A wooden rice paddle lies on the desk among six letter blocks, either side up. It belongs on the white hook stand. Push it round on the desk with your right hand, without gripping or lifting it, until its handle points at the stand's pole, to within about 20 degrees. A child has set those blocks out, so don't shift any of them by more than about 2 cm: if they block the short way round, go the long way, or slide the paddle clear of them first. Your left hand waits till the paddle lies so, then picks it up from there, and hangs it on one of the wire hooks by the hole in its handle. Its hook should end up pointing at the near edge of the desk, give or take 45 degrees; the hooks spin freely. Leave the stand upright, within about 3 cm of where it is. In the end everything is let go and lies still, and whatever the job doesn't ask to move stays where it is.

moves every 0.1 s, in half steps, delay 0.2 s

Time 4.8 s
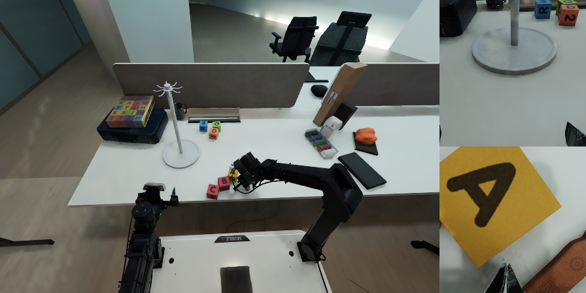C550 R529694357474592531576500565000 L442674338502527596600502497088

R535508493502506500500
R541504493500508500500
R557504494500514498500
R571504495500516498500
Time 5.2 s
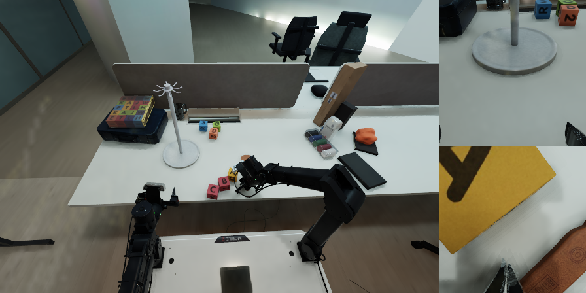C550 R534696356474591532578500563000 L442674338502527596600502497088

R580504504500522498500
R581504512500524498500
R571504513500522500500
R568502523500524500500
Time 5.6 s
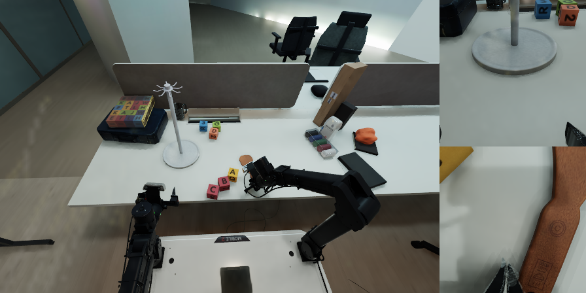C550 R546696356478591534584500555000 L442674338502527596600502497088

R568504531500526498500
R564504533500524498500
R559502542500522500500
R556502552500524500500
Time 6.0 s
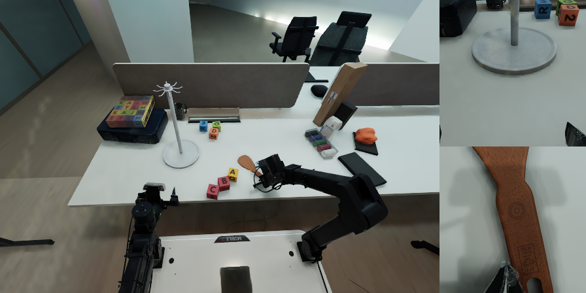C550 R560696362484591538592500539000 L442674338502527596600502497088

R550502550500522498500
R540502555500518498500
R537502563500516500500
R534502561500514500500
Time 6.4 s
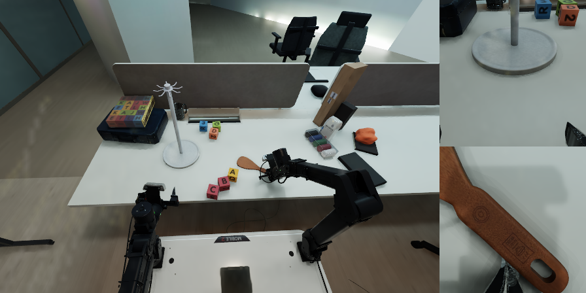C550 R569696372489591540596500527000 L442674338502527596600502497088

R521500562500510500500
R513500567498508500500
R509502565498506500500
R499502562
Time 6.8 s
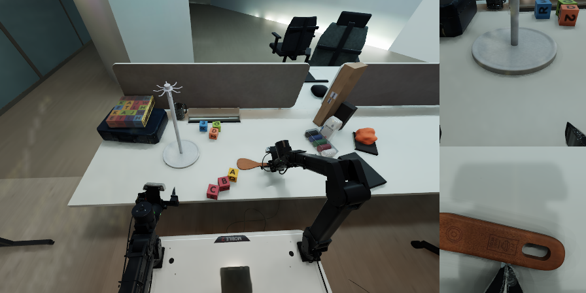C550 R573696384492591541598499520000 L442674338502527596600502497088

R491502566
R487502561
R478502557500498500500
R468502556500496500500
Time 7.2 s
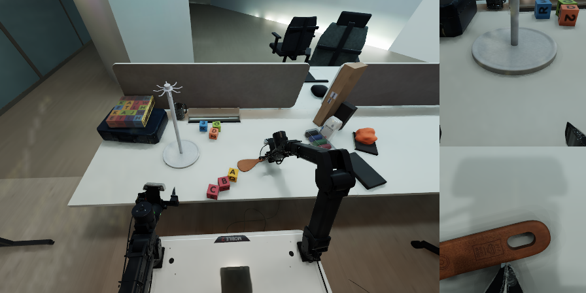C550 R573696397493591541598499518000 L442674338502527596600502497088

R466502554500496500500
R458502547498494500500
R451502542498492500500
R449502536498492498500
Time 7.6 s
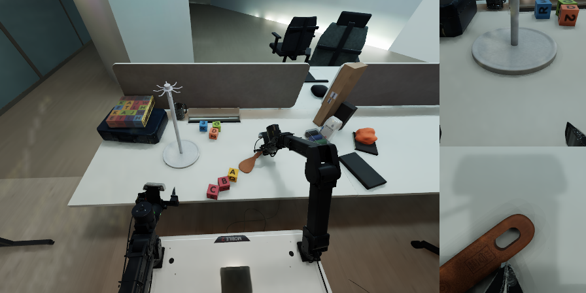C550 R566696409491591542598500521000 L442674338502527596600502497088

R446502530500492500500
R440502526502490500500
R442502524502490500500
R437502513504490500500
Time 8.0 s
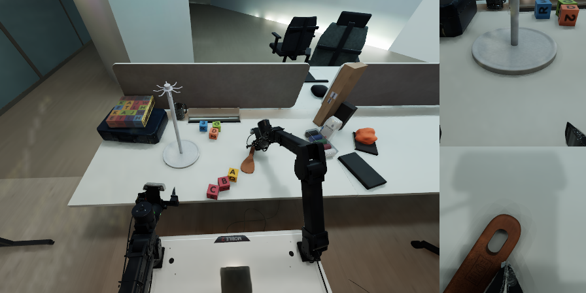C550 R554696418488590542596500529000 L442674338502527596600502497088

R433502505506488500500
R433502505508490501500
R432500499508488503500
R432498491506488502500
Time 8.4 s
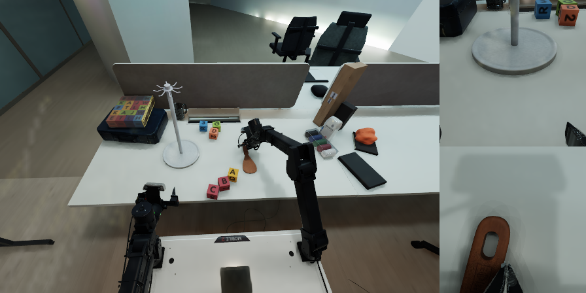C550 R540696419483589543593500537000 L442674338502527596600502497088

R437498489506488500500
R437498479504488500500
R438500469502488498500
R444502468500488498500
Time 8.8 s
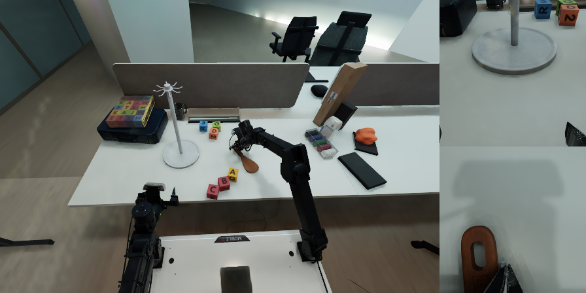C550 R527696416478588543589500545000 L442674338502527596600502497088

R451502458496488498500
R456504449494488496500
R471502458494492496500
R475502456494492496500
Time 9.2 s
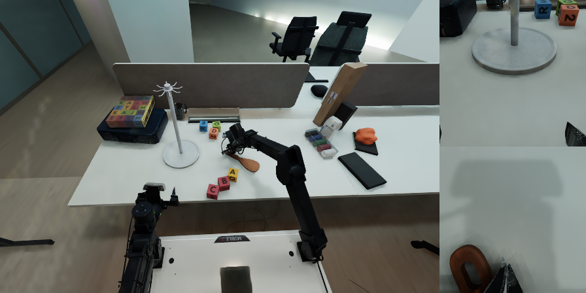C550 R518696410476588541586500552000 L442674338502527596600502497088

R481502454494492496500
R485500457496494496500
R489500461496494498500
R501482488498500500500
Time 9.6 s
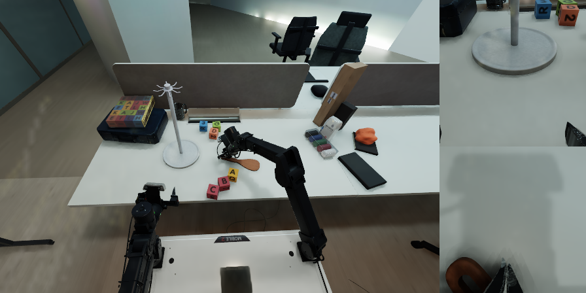C550 R512696400475590536582499558000 L442674338502527596600502497088

R509462509
R509424513
R510402505
R508406497
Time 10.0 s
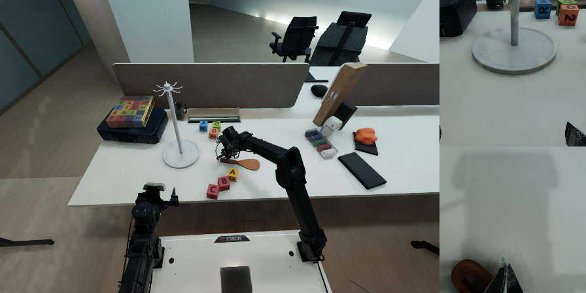C550 R511690400475590535582500558000 L442674338502527596600502497088

R507416492
R507454492
R505490492
R504508494
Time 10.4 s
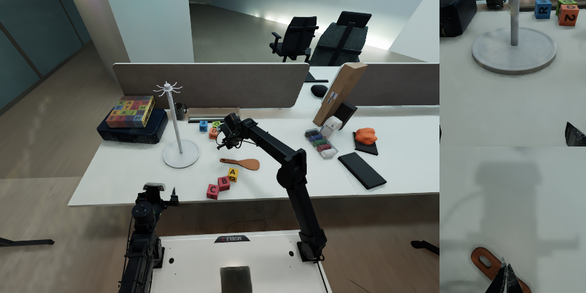C550 R512673401474589537582500558000 L442674338502527596600502497088

R502504498
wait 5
R523494484508506503514 L513498511492494493500
R547486467516510505512 L526496522485488485500
R537470483520510507508 L516486521491486487500
